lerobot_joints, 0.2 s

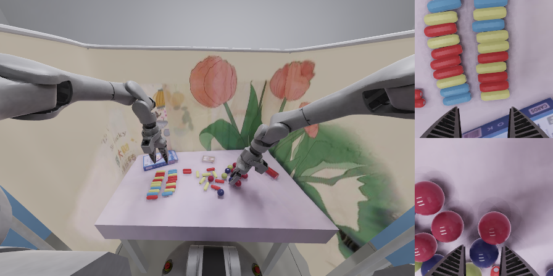R joints 43 -35 -142 -98 -102 25 -18, 404 -103 27, 18 32 -93, -96 28 -9, 43. L joints -38 43 125 -66 30 -61 -38, 453 306 104, 15 1 -99, -2 100 0, 60. Base. Camera -122 25 579, 88 2 -48, 3 -100 1
{"right_j1.pos": 43.0, "right_j2.pos": -35.3, "right_j3.pos": -141.8, "right_j4.pos": -98.3, "right_j5.pos": -101.5, "right_j6.pos": 25.3, "right_j7.pos": -18.4, "right_grip.pos": 36, "left_j1.pos": -38.3, "left_j2.pos": 43.1, "left_j3.pos": 125.0, "left_j4.pos": -66.4, "left_j5.pos": 30.0, "left_j6.pos": -61.2, "left_j7.pos": -37.6, "left_grip.pos": 50, "forward.pos": 0.0, "left.pos": 0.0, "turn_left.pos": 0.0}

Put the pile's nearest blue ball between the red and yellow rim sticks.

{"right_j1.pos": 43.0, "right_j2.pos": -35.3, "right_j3.pos": -141.8, "right_j4.pos": -98.3, "right_j5.pos": -101.5, "right_j6.pos": 25.3, "right_j7.pos": -18.4, "right_grip.pos": 32, "left_j1.pos": -38.3, "left_j2.pos": 43.1, "left_j3.pos": 125.0, "left_j4.pos": -66.4, "left_j5.pos": 30.0, "left_j6.pos": -61.2, "left_j7.pos": -37.6, "left_grip.pos": 50, "forward.pos": 0.0, "left.pos": 0.1, "turn_left.pos": 0.0}
